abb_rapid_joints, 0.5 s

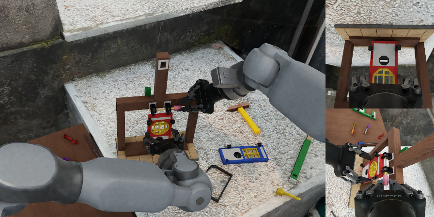R joints -123 -61 71 64 63 11 -49, 693 -135 202, 37 55 -75, 85 12 50, 14. L joints 152 90 -95 -81 55 20 78, 681 -86 118, 91 11 -39, -12 99 -1, 70. Camera 2 3 869, 71 -10 -69, -7 -100 7
T_ROB_R: MoveAbsJ [-123.2,-61.3,71.1,63.8,62.5,11.3,-48.6], vmax, fine, tool0;
T_ROB_R: g_MoveTo 13.6;
T_ROB_L: MoveAbsJ [151.5,89.8,-95.0,-80.7,54.7,20.0,77.9], vmax, fine, tool0;
T_ROB_L: g_MoveTo 69.9;

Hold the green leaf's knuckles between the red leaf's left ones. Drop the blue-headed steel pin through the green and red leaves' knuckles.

T_ROB_R: MoveAbsJ [-123.1,-61.2,71.2,63.9,62.6,11.3,-48.7], vmax, fine, tool0;
T_ROB_R: g_MoveTo 25.8;
T_ROB_L: MoveAbsJ [151.4,89.7,-95.1,-80.8,54.5,19.7,77.9], vmax, fine, tool0;
T_ROB_L: g_MoveTo 81.5;
